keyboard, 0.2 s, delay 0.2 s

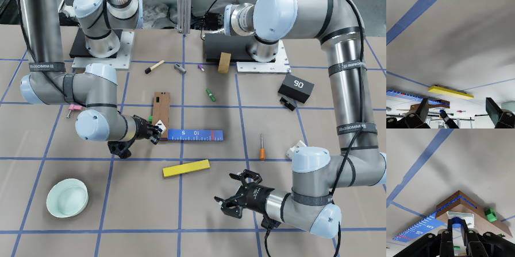R -95 747 429, 42 80 43, -72 0 69, 17. L 129 738 223, -63 64 43, -57 0 -82, 87. Camera 803, 4 86 51, 100 -5 0

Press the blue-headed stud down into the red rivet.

R> z20
